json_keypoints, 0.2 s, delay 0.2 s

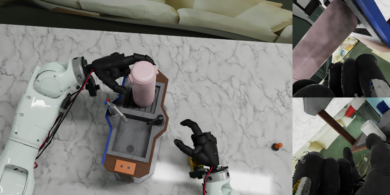R 400 -120 173, 28 94 17, -96 29 0, 44, tips 5 -123 192, 6 -174 190, -10 -138 116, 10 -132 107, 20 -121 92. L 501 18 314, -60 -80 0, 80 -60 0, 90, tips -42 104 193, -37 211 199, -10 135 108, 3 134 100, 19 124 92. Camera 168 -31 1122, 34 3 -94, 8 -100 0
{"right": {"points": [365.9, -233.1, 152.4, 430.6, -129.0, 172.6, 368.9, -110.6, 172.6], "thumb": [4.7, -122.9, 192.3], "index": [6.3, -174.5, 190.4], "middle": [-10.3, -138.0, 115.9], "ring": [10.4, -132.5, 107.1], "little": [20.1, -121.2, 92.2]}, "left": {"points": [573.1, 113.8, 314.1, 545.2, -15.3, 314.3, 457.0, 50.9, 314.4], "thumb": [-42.1, 103.6, 193.1], "index": [-36.5, 211.0, 198.8], "middle": [-9.7, 134.7, 108.2], "ring": [3.0, 134.0, 100.4], "little": [19.3, 123.8, 92.5]}}

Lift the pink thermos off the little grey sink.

{"right": {"points": [366.1, -232.9, 152.5, 431.1, -128.8, 172.8, 368.8, -110.2, 172.9]}, "left": {"points": [563.1, 102.4, 313.4, 535.2, -26.5, 313.4, 447.4, 39.1, 313.9]}}
